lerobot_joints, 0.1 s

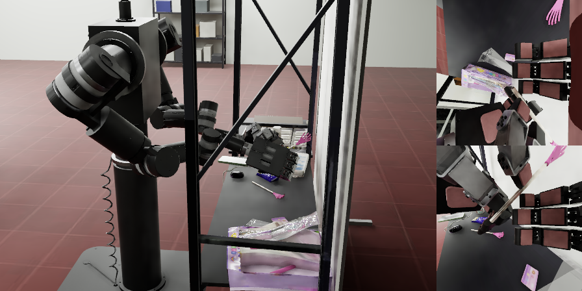R joints 131 -114 -135 -41 120 -59 -36, 598 2 243, 79 54 29, 43 -15 -89, 5, tips -19 94 158, -33 112 141, -37 114 102, -34 133 78. L joints 63 113 118 65 66 -53 58, 552 14 207, 75 -58 31, -48 -16 86, 5, tips -18 -101 153, -33 -117 137, -38 -119 99, -36 -138 75. Camera 518 -1775 925, -10 93 -34, 99 10 0
{"right_j1.pos": 131.1, "right_j2.pos": -114.3, "right_j3.pos": -135.0, "right_j4.pos": -41.1, "right_j5.pos": 120.3, "right_j6.pos": -59.3, "right_j7.pos": -36.0, "right_grip.pos": 4, "right_thumb_x.pos": -18.9, "right_thumb_y.pos": 94.0, "right_thumb_z.pos": 157.5, "right_index_x.pos": -32.6, "right_index_y.pos": 111.5, "right_index_z.pos": 141.3, "right_middle_x.pos": -37.3, "right_middle_y.pos": 113.6, "right_middle_z.pos": 101.9, "right_ring_x.pos": -34.4, "right_ring_y.pos": 133.5, "right_ring_z.pos": 78.4, "left_j1.pos": 62.7, "left_j2.pos": 112.8, "left_j3.pos": 118.2, "left_j4.pos": 65.2, "left_j5.pos": 66.1, "left_j6.pos": -52.8, "left_j7.pos": 57.9, "left_grip.pos": 4, "left_thumb_x.pos": -18.0, "left_thumb_y.pos": -100.8, "left_thumb_z.pos": 153.0, "left_index_x.pos": -33.2, "left_index_y.pos": -117.1, "left_index_z.pos": 137.3, "left_middle_x.pos": -37.8, "left_middle_y.pos": -118.9, "left_middle_z.pos": 99.2, "left_ring_x.pos": -35.9, "left_ring_y.pos": -137.7, "left_ring_z.pos": 74.5}

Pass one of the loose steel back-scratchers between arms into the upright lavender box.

{"right_j1.pos": 131.1, "right_j2.pos": -114.3, "right_j3.pos": -135.0, "right_j4.pos": -41.1, "right_j5.pos": 120.3, "right_j6.pos": -59.3, "right_j7.pos": -36.0, "right_grip.pos": 4, "right_thumb_x.pos": -19.5, "right_thumb_y.pos": 93.8, "right_thumb_z.pos": 157.7, "right_index_x.pos": -33.0, "right_index_y.pos": 111.7, "right_index_z.pos": 141.5, "right_middle_x.pos": -37.3, "right_middle_y.pos": 113.3, "right_middle_z.pos": 101.6, "right_ring_x.pos": -34.4, "right_ring_y.pos": 133.2, "right_ring_z.pos": 78.1, "left_j1.pos": 62.8, "left_j2.pos": 112.7, "left_j3.pos": 118.2, "left_j4.pos": 65.4, "left_j5.pos": 66.0, "left_j6.pos": -52.8, "left_j7.pos": 58.0, "left_grip.pos": 19, "left_thumb_x.pos": -19.0, "left_thumb_y.pos": -100.5, "left_thumb_z.pos": 153.5, "left_index_x.pos": -37.4, "left_index_y.pos": -125.1, "left_index_z.pos": 144.5, "left_middle_x.pos": -39.3, "left_middle_y.pos": -140.0, "left_middle_z.pos": 116.1, "left_ring_x.pos": -38.2, "left_ring_y.pos": -158.8, "left_ring_z.pos": 90.5}
